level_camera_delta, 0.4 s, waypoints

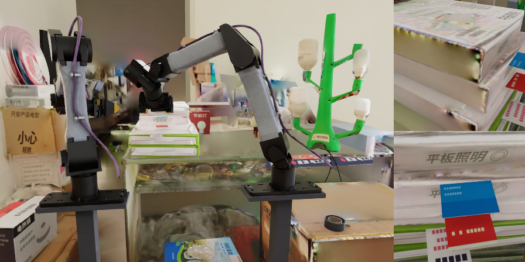R -146 114 1047, -3 50 86, 100 -1 4, 66. L -322 106 1083, 78 8 63, 63 -3 -78, 66. Camera 315, 0 18 98, 100 0 0

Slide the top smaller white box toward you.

done
